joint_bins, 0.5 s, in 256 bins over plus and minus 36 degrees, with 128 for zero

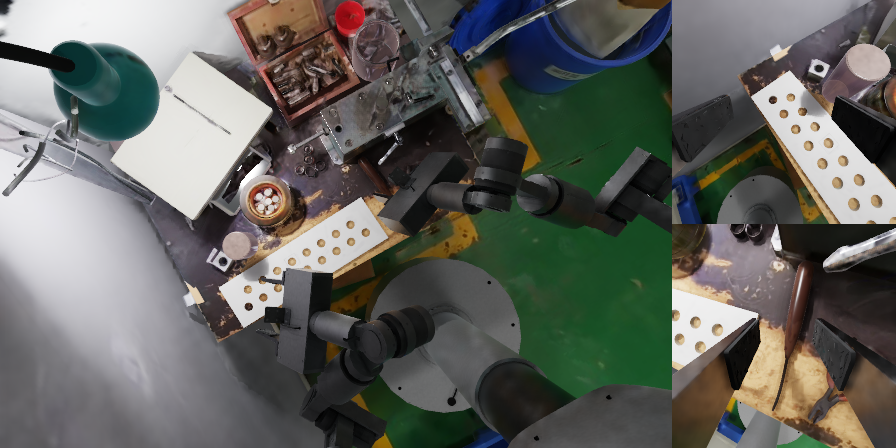R joints 144 -100 -128 -76 25 98 28, 498 11 59, 34 26 -91, 34 -93 -14, 46. L joints -103 -101 150 -119 50 142 -76, 409 339 125, 34 51 -79, 82 -57 -1, 92. Camera 454 157 1025, 3 -1 -100, -49 -87 0

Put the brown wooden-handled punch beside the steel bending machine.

125 129 125 134 127 119 127 125 128 128 128 128 128 128 128 250
